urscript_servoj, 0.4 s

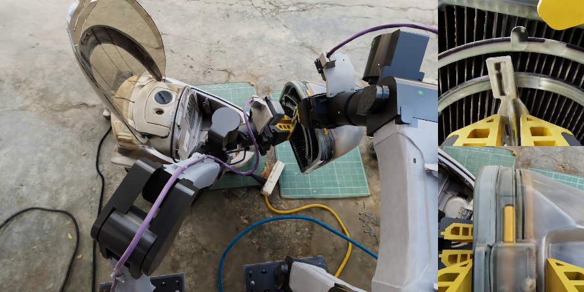R joints -20 85 86 -62 -15 -24, 345 -259 367, 52 8 -85, 14 -99 -1, 48. L joints -36 120 61 57 45 -8, 350 -222 286, 15 -99 -2, -97 -15 18, 10. Camera 104 -21 823, 36 -4 -93, -11 -99 0
servoj([-0.3429, 1.4793, 1.4959, -1.0896, -0.2543, -0.4196]) # right
rq_move(124) # right
servoj([-0.6361, 2.1000, 1.0637, 1.0000, 0.7881, -0.1481]) # left
rq_move(227) # left

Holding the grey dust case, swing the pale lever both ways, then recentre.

servoj([-0.3439, 1.4793, 1.4959, -1.0898, -0.2554, -0.4218]) # right
rq_move(243) # right
servoj([-0.6545, 2.0588, 1.0129, 0.9987, 0.7548, 0.0151]) # left
rq_move(255) # left
